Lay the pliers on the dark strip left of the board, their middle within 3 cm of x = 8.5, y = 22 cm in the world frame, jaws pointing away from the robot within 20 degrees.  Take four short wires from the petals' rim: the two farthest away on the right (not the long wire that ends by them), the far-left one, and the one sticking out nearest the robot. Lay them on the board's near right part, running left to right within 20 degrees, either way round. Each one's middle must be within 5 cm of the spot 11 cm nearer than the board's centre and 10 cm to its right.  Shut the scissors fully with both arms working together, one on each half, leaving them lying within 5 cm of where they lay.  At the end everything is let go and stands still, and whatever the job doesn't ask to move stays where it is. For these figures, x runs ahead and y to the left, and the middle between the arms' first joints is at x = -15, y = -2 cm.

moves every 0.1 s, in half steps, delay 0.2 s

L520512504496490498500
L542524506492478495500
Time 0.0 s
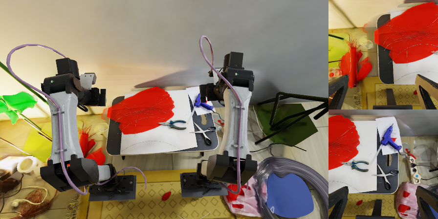C556 R546649370495588548600502507090 L422651365497589545600502503090

L564538508491470491500
L566546508489462491500
L561548510489456491500
L541536510493460493500
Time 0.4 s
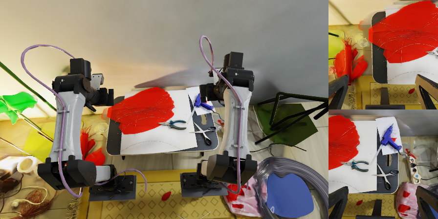C556 R546649370495588548600502507090 L434656366497592540600499509090

L541538512492460495489
L545540510492458495489
L559548511490458495493
L544540506492464495500
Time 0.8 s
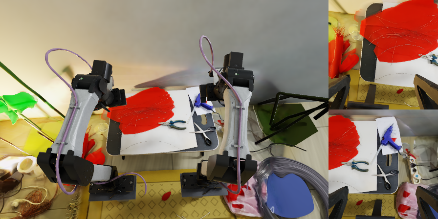C556 R546649370495588548600502507090 L444662368495593535597496524080

L541540508492462495500
L548540506492460495500
L562548508490460495500
L548540506492466497500
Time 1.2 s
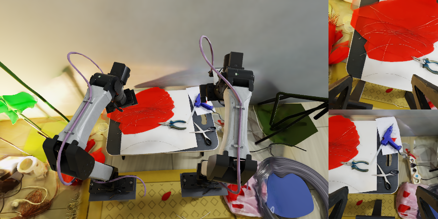C556 R546649370495588548600502507090 L452667369494595531593495536079

L543538508494464497500
L547536508494462497500
L561544510492462495500
L547532508494468497500
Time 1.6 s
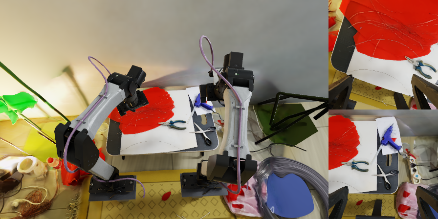C556 R546649370495588548600502507090 L462675370492597525587494548079

L547530510494466495500
L551530509494464495500
L565540510493464493500
L552536505492470495500
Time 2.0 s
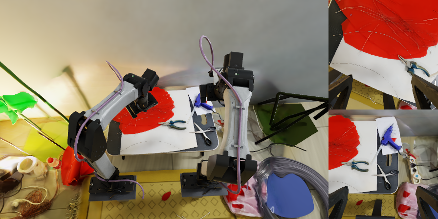C556 R546649370495588548600502507090 L473682373492598520578494562079

L552536503490468495500
L556536505491466493500
L568544504489464493500
L552540499488470495500
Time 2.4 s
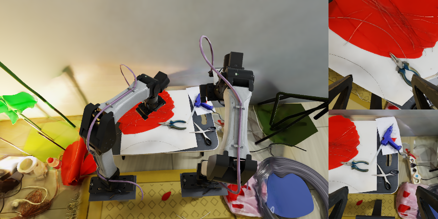C556 R546649370495588548600502507090 L481688375493598516570493571079

L551544497488470495500
L552544499488468495500
L564552502488466495500
L550544499488472495500
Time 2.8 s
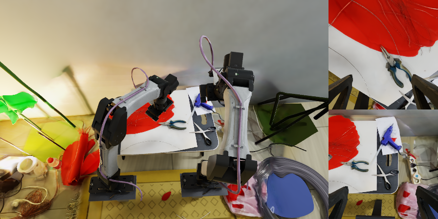C556 R546649370495588548600502507090 L491695377494599511560494580079

L547550494486470495500
L543546494486470495500
L547548496488472497500
L541548492486476497500
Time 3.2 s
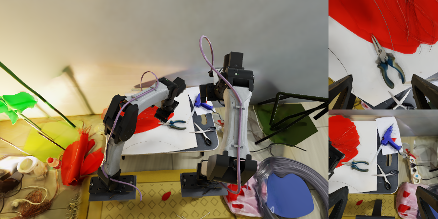C556 R546649370495588548600502507090 L500704379497600507547495588079

L529538491488480499500
L517532489488480499500
L511528491490482499500
L509528489490484501500
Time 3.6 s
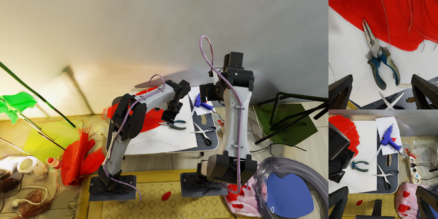C556 R546649370495588548600502507090 L505709379500600504540497592079

L505528488490486503500
L505526486490488503500
L505526486490490503500
L505524486490490501500
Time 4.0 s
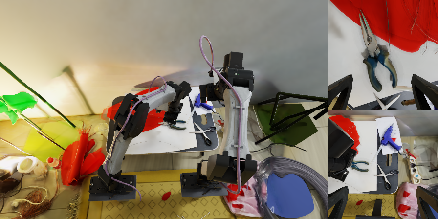C556 R546649370495588548600502507090 L507713380501600502533498594079

L503522486490492503500
L499516486492494503500
L497512486491496505500
L495510486491496505500
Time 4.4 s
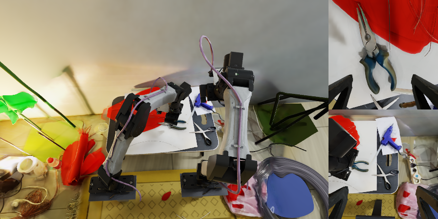C556 R546649370495588548600502507090 L508714380502600502530498595079

L495510484491498505500
L495510484491498505500
L493510483491498505500
L493506485493498505500
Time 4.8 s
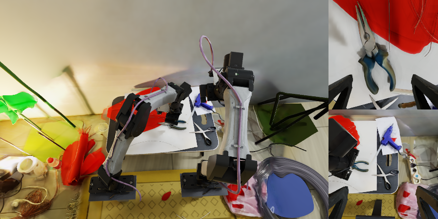C556 R546649370495588548600502507090 L508715380502600501530498596079

L493502489496500504500
L497498494
hold
hold
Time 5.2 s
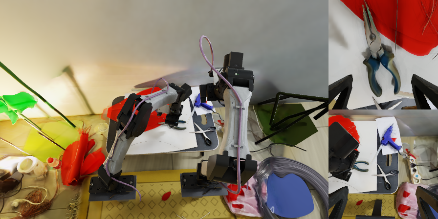C556 R546649370495588548600502507090 L507716378500600498529502596079

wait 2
L504512500
L506524499
L506538499
L504550498
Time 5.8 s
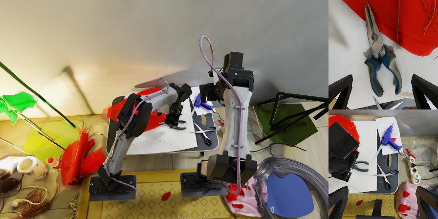C556 R546649370495588548600502507090 L508716378500600498529502596079

L498552498
L498546500
L500532502
L502522504
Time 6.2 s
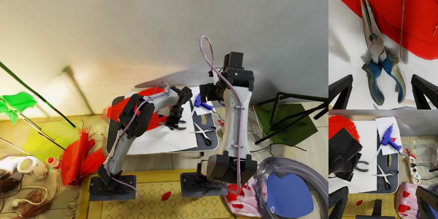C556 R546649370495588548600502507090 L508722377499600497530503595079

L500518502500500498460
L498516500500500500460
L496516498500500500460
L494516497498500502460
